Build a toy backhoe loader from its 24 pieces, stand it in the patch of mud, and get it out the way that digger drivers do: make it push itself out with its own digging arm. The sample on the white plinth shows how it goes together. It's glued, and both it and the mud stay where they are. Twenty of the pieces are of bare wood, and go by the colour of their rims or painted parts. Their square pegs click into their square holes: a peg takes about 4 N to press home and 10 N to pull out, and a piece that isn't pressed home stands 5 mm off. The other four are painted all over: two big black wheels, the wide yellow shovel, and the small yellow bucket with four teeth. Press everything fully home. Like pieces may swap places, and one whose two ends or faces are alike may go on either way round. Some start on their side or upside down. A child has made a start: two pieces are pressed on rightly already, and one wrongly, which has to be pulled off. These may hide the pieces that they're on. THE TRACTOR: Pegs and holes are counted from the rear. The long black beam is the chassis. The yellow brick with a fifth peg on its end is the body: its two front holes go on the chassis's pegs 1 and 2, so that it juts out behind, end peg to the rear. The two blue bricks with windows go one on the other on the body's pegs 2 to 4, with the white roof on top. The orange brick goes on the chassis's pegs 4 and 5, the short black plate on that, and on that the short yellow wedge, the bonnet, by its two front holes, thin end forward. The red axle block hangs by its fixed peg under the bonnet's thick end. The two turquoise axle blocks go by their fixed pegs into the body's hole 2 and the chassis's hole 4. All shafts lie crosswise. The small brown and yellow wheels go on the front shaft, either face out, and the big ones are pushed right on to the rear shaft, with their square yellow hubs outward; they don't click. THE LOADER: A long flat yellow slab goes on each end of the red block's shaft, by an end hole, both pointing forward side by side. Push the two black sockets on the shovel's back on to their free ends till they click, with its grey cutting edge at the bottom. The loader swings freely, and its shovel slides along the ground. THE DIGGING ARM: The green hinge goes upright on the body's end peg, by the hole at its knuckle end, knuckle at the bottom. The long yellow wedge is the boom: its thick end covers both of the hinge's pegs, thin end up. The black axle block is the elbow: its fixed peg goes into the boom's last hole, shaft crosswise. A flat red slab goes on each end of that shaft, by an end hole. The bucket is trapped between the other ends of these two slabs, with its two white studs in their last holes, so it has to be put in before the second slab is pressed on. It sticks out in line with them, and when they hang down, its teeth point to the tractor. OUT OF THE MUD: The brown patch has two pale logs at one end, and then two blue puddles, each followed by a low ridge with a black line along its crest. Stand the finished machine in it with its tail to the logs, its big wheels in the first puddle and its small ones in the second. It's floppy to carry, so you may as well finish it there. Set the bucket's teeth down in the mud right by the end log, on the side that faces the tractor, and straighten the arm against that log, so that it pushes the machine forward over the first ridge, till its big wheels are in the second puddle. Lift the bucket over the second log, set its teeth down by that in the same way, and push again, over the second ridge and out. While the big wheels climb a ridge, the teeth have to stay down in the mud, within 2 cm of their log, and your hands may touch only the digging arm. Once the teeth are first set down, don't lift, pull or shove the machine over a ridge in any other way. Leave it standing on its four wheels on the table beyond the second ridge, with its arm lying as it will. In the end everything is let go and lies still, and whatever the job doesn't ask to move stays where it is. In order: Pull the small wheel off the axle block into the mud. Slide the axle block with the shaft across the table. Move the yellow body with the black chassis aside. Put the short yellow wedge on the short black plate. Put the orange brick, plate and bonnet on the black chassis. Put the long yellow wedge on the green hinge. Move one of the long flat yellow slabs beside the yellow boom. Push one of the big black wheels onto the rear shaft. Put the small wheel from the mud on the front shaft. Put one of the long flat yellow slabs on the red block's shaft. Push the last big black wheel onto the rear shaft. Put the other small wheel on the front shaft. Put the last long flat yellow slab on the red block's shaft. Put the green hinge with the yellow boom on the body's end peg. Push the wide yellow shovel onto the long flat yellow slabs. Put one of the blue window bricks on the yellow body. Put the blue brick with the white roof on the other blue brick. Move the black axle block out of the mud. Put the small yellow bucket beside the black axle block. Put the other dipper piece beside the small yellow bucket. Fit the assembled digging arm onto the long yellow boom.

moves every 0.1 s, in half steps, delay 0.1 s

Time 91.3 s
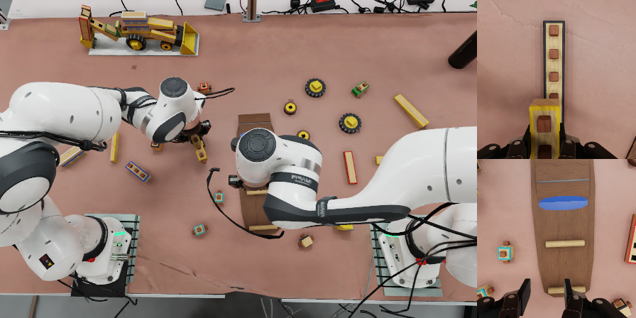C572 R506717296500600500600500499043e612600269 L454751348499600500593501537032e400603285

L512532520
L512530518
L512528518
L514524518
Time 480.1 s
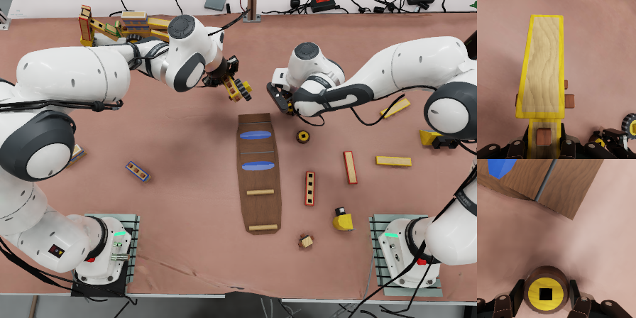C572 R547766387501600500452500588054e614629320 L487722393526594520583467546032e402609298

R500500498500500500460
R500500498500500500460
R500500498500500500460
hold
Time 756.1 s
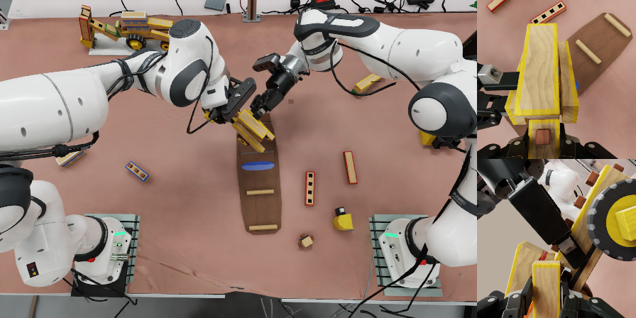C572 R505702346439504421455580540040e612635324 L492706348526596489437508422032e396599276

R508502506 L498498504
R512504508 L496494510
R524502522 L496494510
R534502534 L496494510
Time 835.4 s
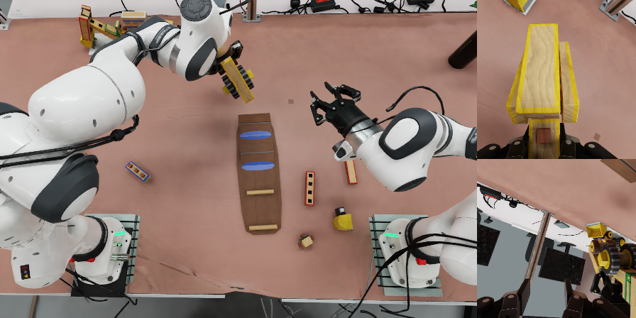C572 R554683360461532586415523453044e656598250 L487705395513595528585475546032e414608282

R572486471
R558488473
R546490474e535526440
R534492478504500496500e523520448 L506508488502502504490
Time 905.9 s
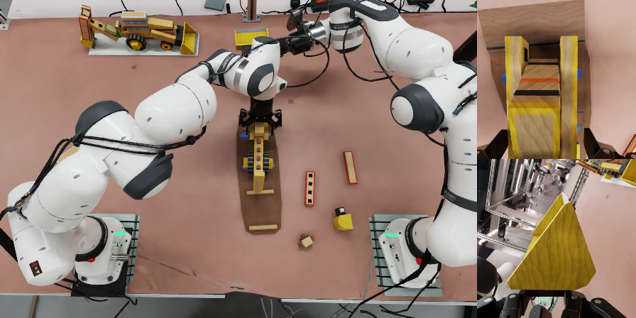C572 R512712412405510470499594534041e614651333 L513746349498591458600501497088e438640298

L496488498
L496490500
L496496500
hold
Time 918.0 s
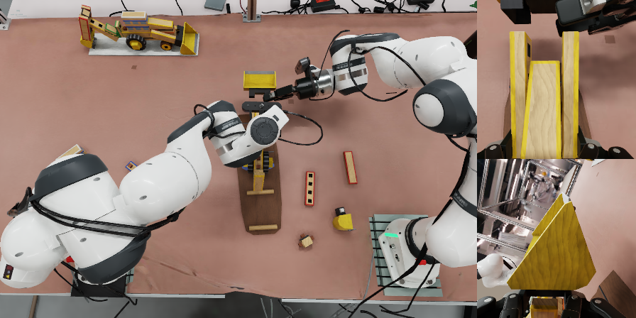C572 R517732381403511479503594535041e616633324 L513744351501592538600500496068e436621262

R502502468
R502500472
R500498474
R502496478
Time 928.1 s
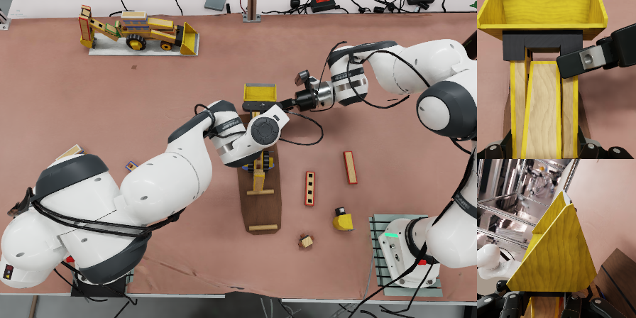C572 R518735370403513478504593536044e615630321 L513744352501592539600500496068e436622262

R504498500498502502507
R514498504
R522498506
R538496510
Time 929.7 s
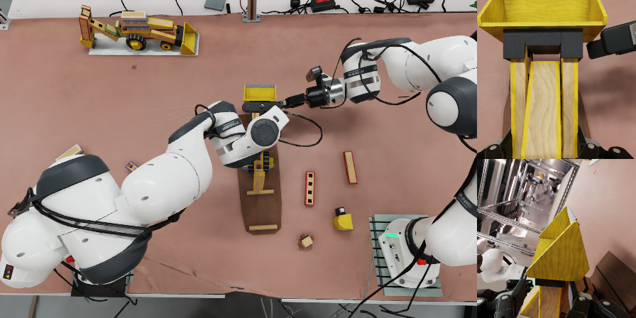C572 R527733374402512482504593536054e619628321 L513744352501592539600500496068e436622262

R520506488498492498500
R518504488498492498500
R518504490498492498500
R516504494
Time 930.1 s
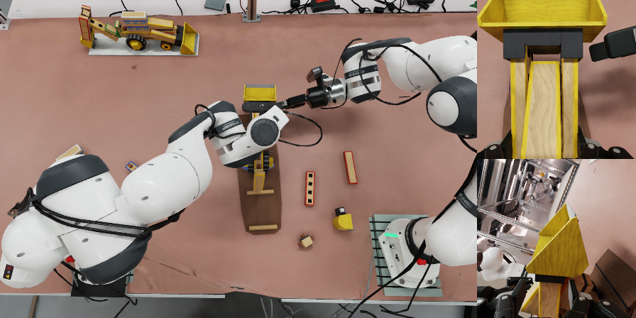C572 R528733373403512480504593536054e619628321 L513744352501592539600500497068e436622262

R512502498
R506500500
hold
hold
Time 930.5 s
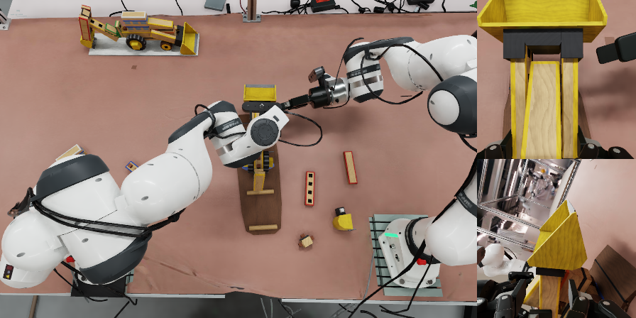C572 R530734372403512479504593536054e620628321 L513744352501592539600500497068e436622262

hold
hold
hold
hold
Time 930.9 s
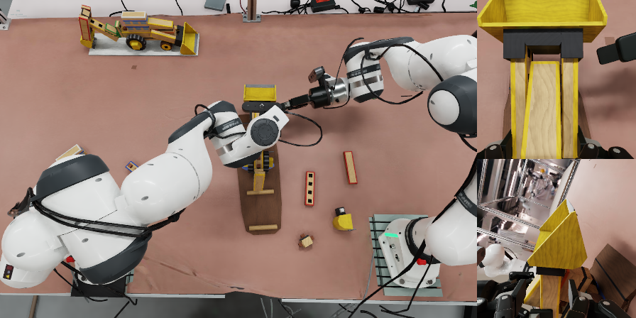C572 R530734372403512478504594535054e620628321 L513744352501592539600500497068e436622262

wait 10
R514502504
R530500508
R556488515
R578476519
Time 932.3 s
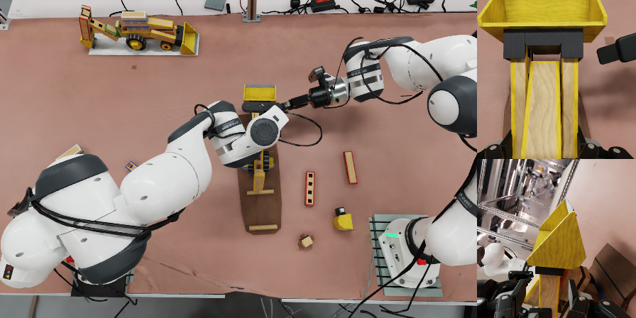C572 R530734372403513478504594535054e620628321 L513744352502592539600500497068e436622262

R594452523
R602434523
R592432517
R578436509
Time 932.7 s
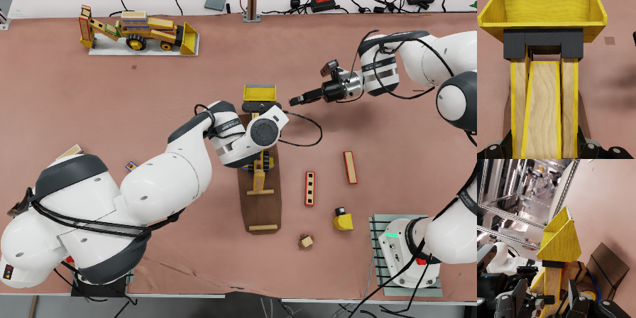C572 R543729377403513477504594535054e625626321 L513744352501592539600500497068e436622262

R556450499
R540462492
R526474488
R520480488
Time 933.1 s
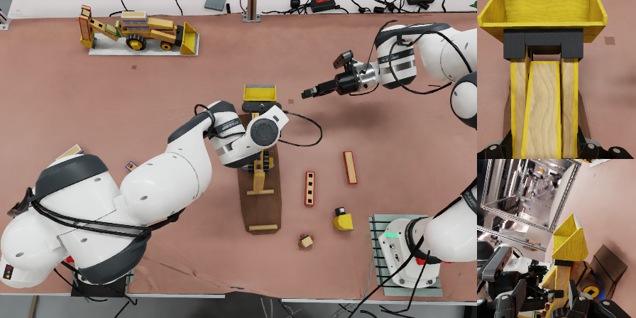C572 R551723379403513478505594535054e629622319 L513744352501592539600500497068e436622262

R516486488
R514488490
R514488490
R512488490
R512488490
R512488490
R510488492
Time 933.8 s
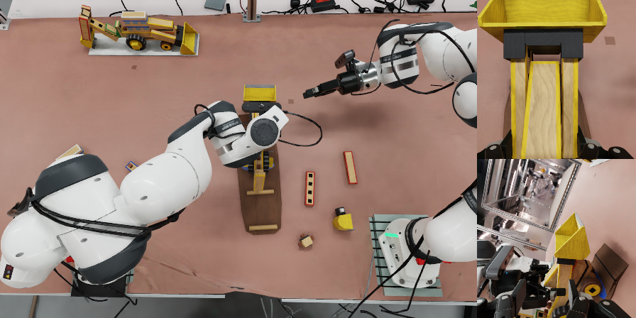C572 R552722379403513478504594535054e629621318 L513744352501592539600500497068e436622262

R508492494
R504494496
hold
hold
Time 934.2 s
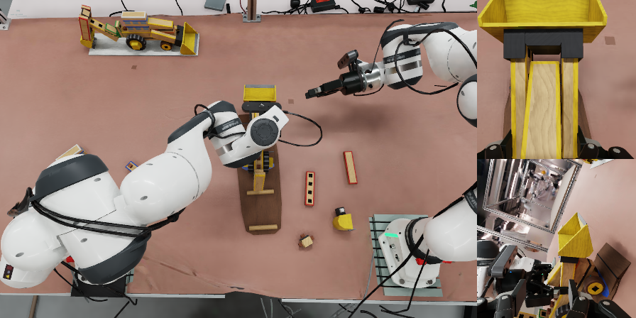C572 R554720378403512478504594534054e630620317 L513744352501592539600500497068e436622262

R498504502
R498504502
R498504502
R498504502
R498504502
R498504502
R498504502
R498504502
R498504502
R498504502
R498504502
R498504502
R498504502
R498504502
R498504502
R498502502
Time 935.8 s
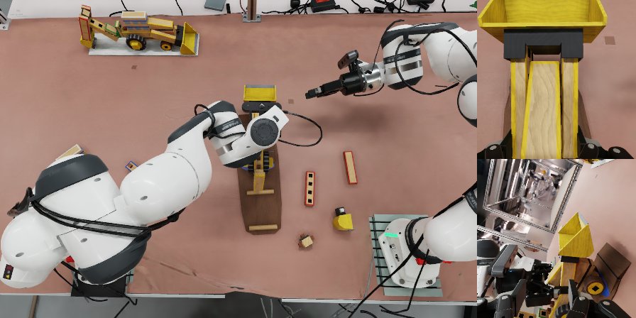C572 R554720377403512478504594535054e630620317 L513744352501592539600500496068e436622262

R498502504
hold
hold
hold
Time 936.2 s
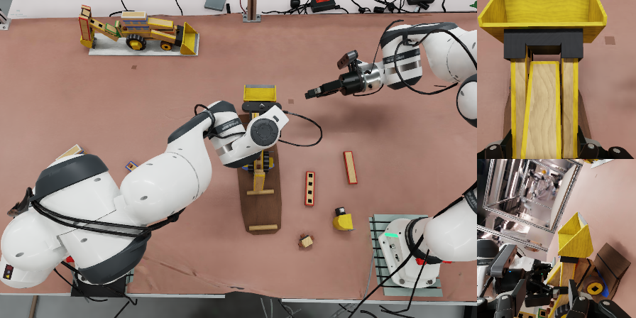C572 R554721378403512478504594535054e630620317 L513744352501592539600500496068e436622262

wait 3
L500500500494500500490
L500500498490500502490
L502500498480500502490
L504500498472500500490
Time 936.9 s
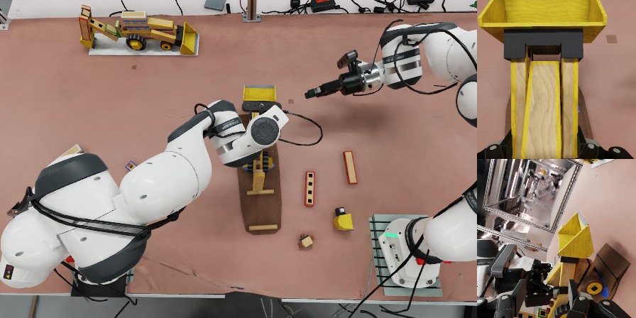C572 R554721378403512478504594535054e630620317 L512744352500593538600501496068e436621263

L506502498466500498490
L506502496464500498490
L508504494464498498490
L510506492464498498490
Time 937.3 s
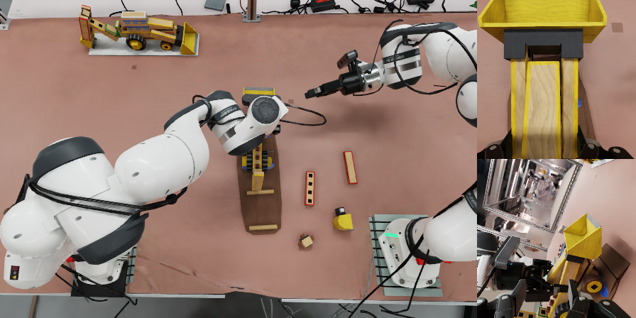C572 R554721378403512478504594535054e630620317 L512744352499597523600502496068e434620270

L512506492464498498490
L512508492464498498490
L512510494464498500490
L514514496464498500490
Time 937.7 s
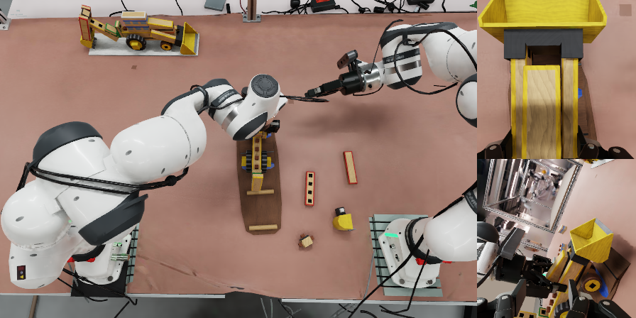C572 R554721378403512478504594535054e630620317 L511743351499600506600502496068e433621277

L516518498464498500490
L518526502466498500490
L520532504466498500490
L522534504466498500490
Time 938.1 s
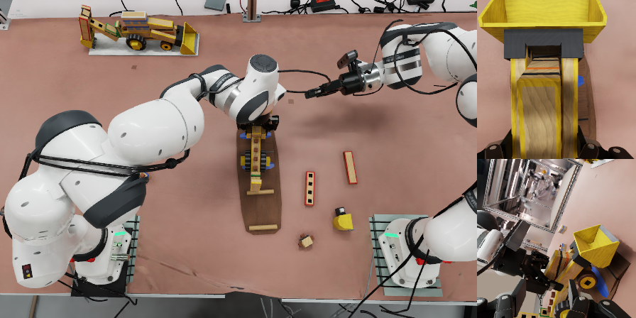C572 R554721378403512478504594535054e630620317 L510741349498599488600501495068e432623284

L522534504468498500490
L522534504470498500490
L522532504476496500490
L522530502480496500490
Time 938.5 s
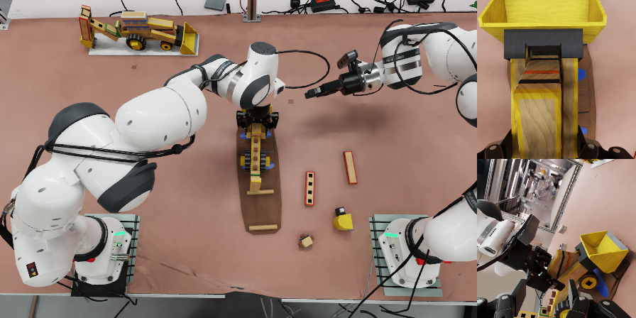C572 R554721378403512478504594535054e630620317 L510741349497596473600502495068e434628291

L522526500486496498514
L522520498490498498512
L522518498492496498512
L522518496492496498508
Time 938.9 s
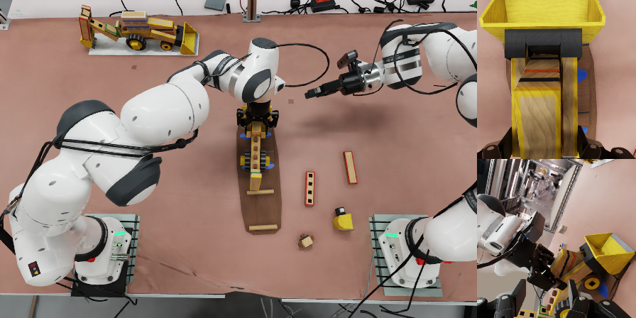C572 R554721378403512478504594535054e630620317 L510742350496595469600502495071e434631294

L518516498494496498500
L516516500494496498500
L514500506494494498500
L514484512494494500500
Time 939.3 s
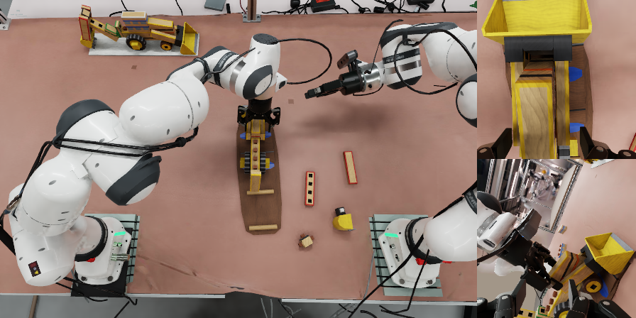C572 R554721378403512478504594535054e630620317 L511739351497595468600501494080e434631294

L512474514494494500500
L512470516494494500500
L506472508496494500500
L498474502496492502500
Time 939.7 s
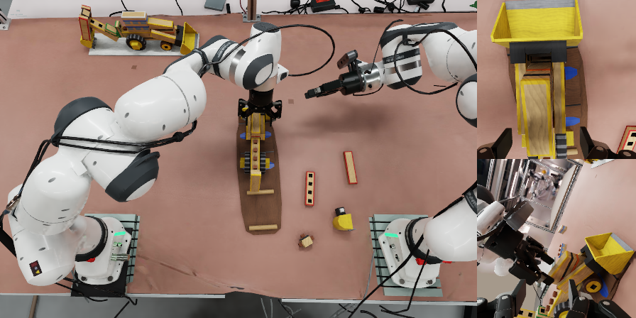C572 R554721378403512478504594535054e630620317 L512732354498594467600500494080e433630296

L472476490494486502500
L446476479490480502500
L446488477490480504500
L430492467488476502473
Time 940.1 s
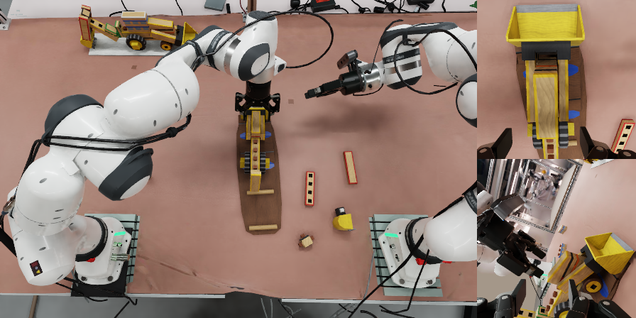C572 R554721378403512478504594535054e630620317 L510726355499594466600499495080e431628296

L422496461486472502473
L414496457486468502474
L432502461488472500490
L434506463488470498500
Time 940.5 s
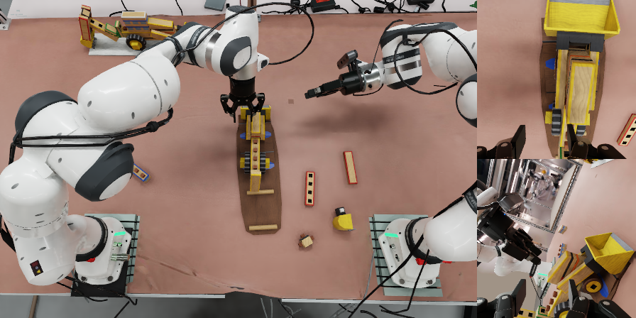C572 R554721378403512478504594535054e630620317 L499721353500592462600501503052e424620293

L432510463488468496500
L424512461488466496500
L440514467490470496500
L438514465490470496500
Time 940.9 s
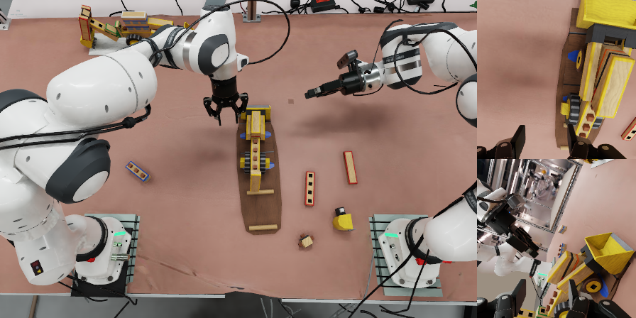C572 R554721378403512478504594535054e630620317 L485719350505590457599501513053e416612290

L436514465490468496500
L428518465490466496500
L444518469492470496500
L440518469492470496500
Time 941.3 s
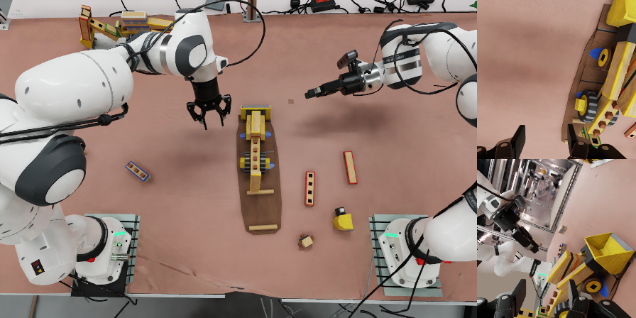C572 R554721378403512478504594535054e630620317 L473718346510588453597501523053e408607288

L438518469492468496500
L428520469492466494500
L444518473492470496500
L440518473492470494500
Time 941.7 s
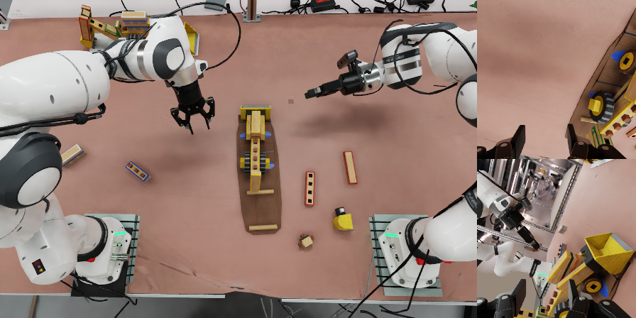C572 R554721378403512478504594535054e630620317 L463719344515586451595501531053e401603286

L438518473492470494500
L430522473494468494500
L446520479496474494500
L444522477496474494500
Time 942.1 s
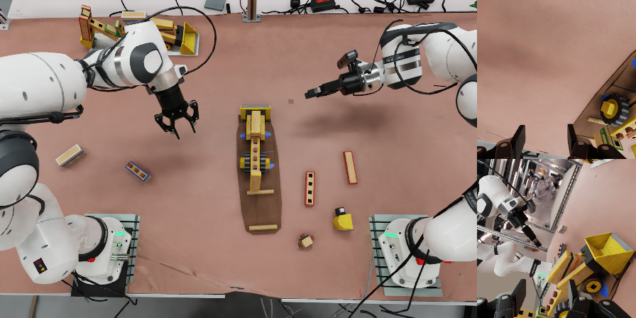C572 R554721378403512478504594535054e630620317 L450721340522583449591501541053e392600283

L440522477494474494500
L430526477494472492500
L444524483496476494500
L440526483496474492500
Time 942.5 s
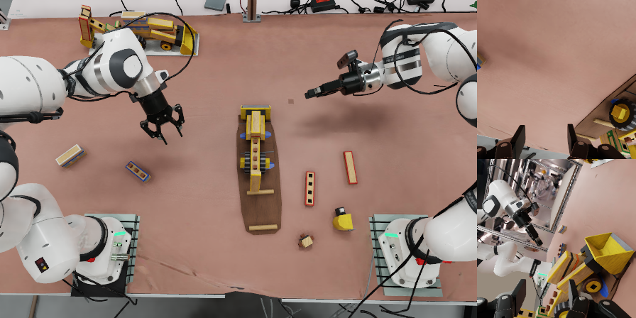C572 R554721378403512478504594535054e630620317 L441722337527581448588502548053e387598281

L438526483496474494500
L430530481496472494500
L444526485498476494500
L442528485498476494500
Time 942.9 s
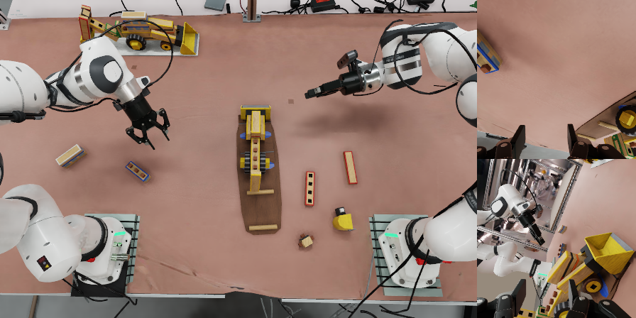C572 R554721378403512478504594535054e630620317 L428726334535578448582501557053e380597280

L438532485498474494500
L428536485498474496500
L442532489500476496500
L440536489500476496500
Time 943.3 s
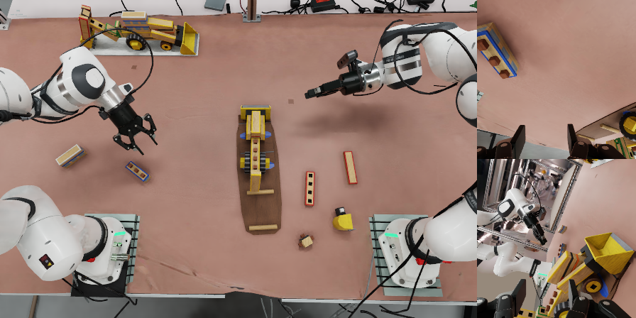C572 R554721378403512478504594535054e630620317 L418729331542575449577501564053e376597279

L438540489500476498500
L430546489498476498500
L444540493498478498500
L440548493498478498500
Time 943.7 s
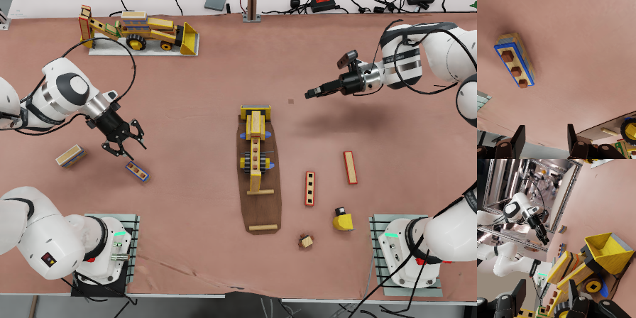C572 R554721378403512478504594535054e630620317 L408733328548573451572500570053e374597279

L440556497498478500500
L438562497498478502500
L448558501498482504500
L454560504496484506500
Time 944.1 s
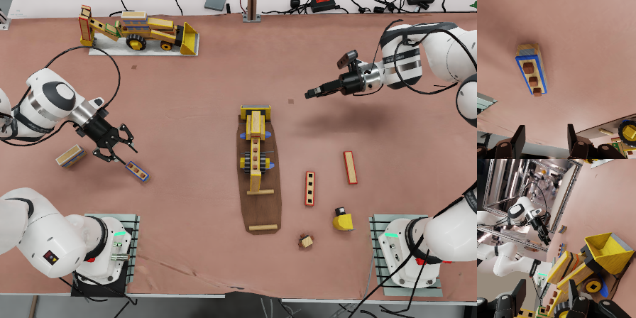C572 R554721378403512478504594535054e630620317 L400736326554570454566497575053e373597280

L462560506496486506500
L464558506496488508500
L464556506496490508500
L470548510498490508500
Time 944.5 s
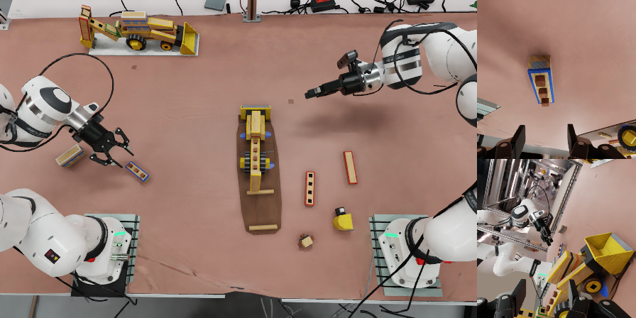C572 R554721378403512478504594535054e630620317 L397740325557569455564497577053e375598284

L474544512498490508500
L478544516498490508500
L478544516500492508500
L480544516500492508500e528518546
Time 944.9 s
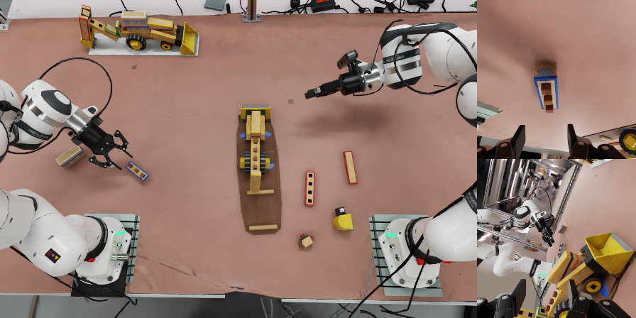C572 R554721378403512478504594535054e630620317 L395743324558569456563498578053e377599287

L480546516498494508500
L484546516498494508500
L484542516498494508500
L486538514498494510500
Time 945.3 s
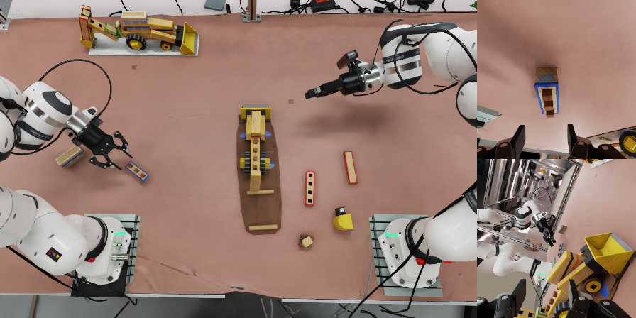C572 R554721378403512478504594535054e630620317 L394745324558569456562497578053e378600289

L486534514498494510500
L488532514498494508500
L488530514500494508500
L488530514500492508500
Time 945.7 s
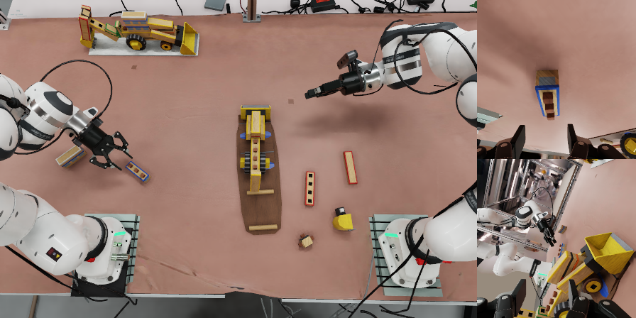C572 R554721378403512478504594535054e630620317 L394746324558569456562498578053e379601291

L488528510498494508500
L490522504498496506500
L494514502
L498506502
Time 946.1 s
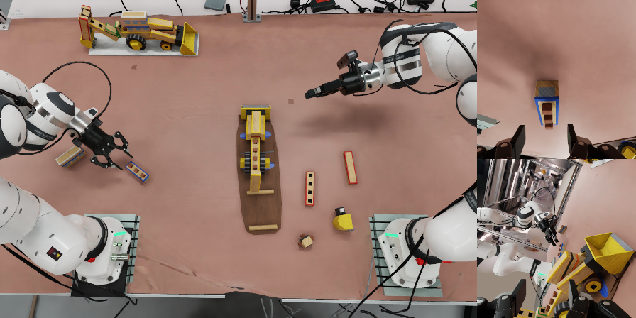C572 R554721378403512478504594535054e630620317 L392749325557570457560500580053e381602293

hold
L502494500
L502494500
L502494500
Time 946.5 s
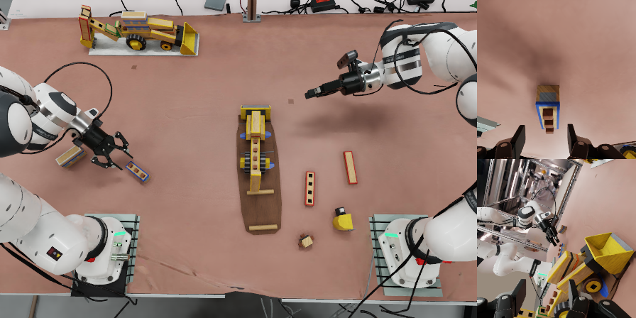C572 R554721378403512478504594535054e630620317 L392750326556571457560501580053e382603295

L502494500
L502494500
L504494500
L504494500
L504494500
L504494500
L504494500
L502494498
L502494498
L502496496
L500498494
L500500494
